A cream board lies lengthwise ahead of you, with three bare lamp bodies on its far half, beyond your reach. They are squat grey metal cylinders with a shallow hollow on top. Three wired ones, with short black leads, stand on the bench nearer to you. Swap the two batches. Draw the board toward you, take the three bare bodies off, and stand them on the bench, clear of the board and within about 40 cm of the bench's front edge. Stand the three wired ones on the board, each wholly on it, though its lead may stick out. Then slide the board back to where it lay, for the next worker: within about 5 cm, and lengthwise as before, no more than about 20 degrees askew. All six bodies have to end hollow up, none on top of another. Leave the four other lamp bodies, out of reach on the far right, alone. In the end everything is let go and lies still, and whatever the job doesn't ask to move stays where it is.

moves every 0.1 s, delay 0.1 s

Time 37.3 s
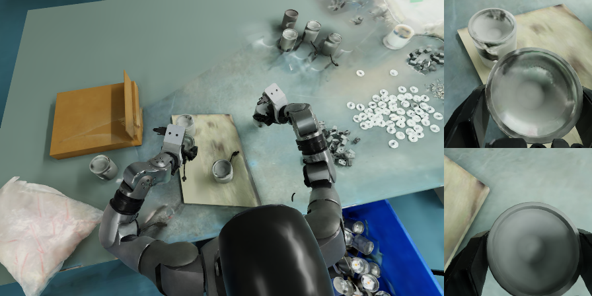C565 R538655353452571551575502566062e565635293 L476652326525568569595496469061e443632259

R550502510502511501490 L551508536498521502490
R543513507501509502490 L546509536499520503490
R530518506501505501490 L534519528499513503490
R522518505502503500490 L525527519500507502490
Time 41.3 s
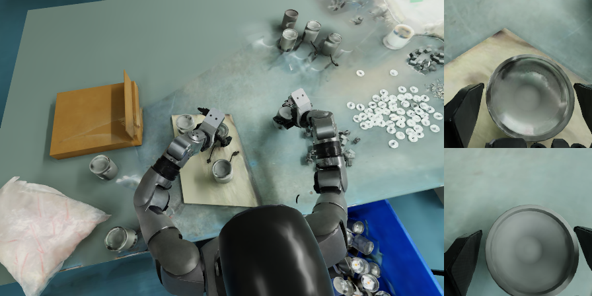C565 R557664356458569559583503556080e572637288 L500662342544569557581497441079e458632276

L498503499
L498503499
R502489495501500501500 L495497496
R506477489503500502500 L494491493
R508461478505498505500 L491481489
R504452470506496508500 L491475487
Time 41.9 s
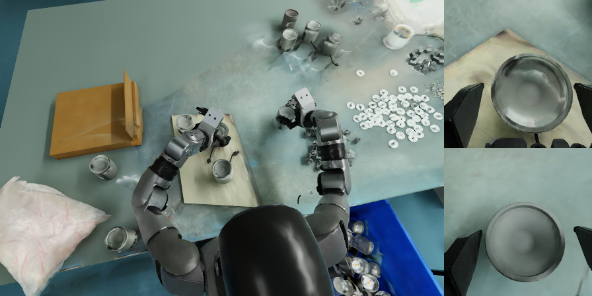C565 R560659354459568561583501555080e575637286 L499660341543570558581498442080e457631276

R489464458503491510500 L485470485
R473482447498486511500 L483469484498499500500
R464499441495483512500 L471476490498495500500
R462503441495482511500 L464484495498492500500
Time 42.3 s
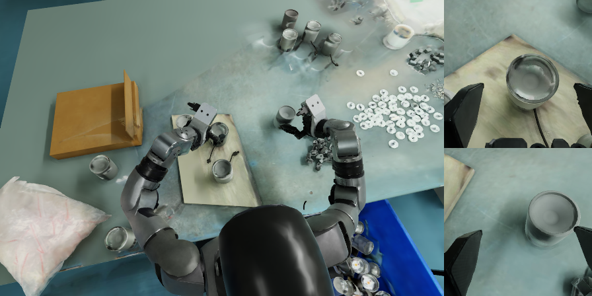C565 R557651339446563556576509564080e581639277 L494649337542569559582499443080e452627274

R462507441494481511500 L457493501499489500500
R463508442493481510500 L457498504499488499500
R463509442493482511500 L458502506498488499500
R463510441493482510500 L460503507498489499500
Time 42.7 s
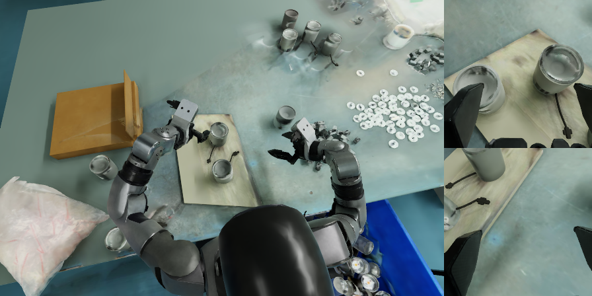C565 R545654320428558537558522578080e583645268 L480645338535569563588499452080e447623270

R467510446493484509500 L464504506498490500500
R471509451493485508500 L468504505499491500500
R476508461494488506500 L475505503499493500500
R482506470495490505500 L480504502499495500500
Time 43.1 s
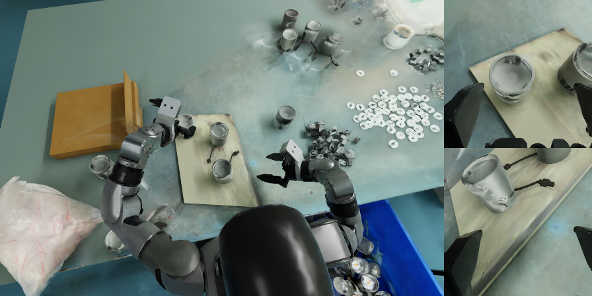C565 R534657302416552518539534586080e581649259 L469644340529569567592498462080e445622268

R489504482497494503500e503498491 L487506500498496500500
R495503490497497502500e504497494 L490506499498497501500
R497502495497499502500 L493505499
R499503497497500502500 L494505499
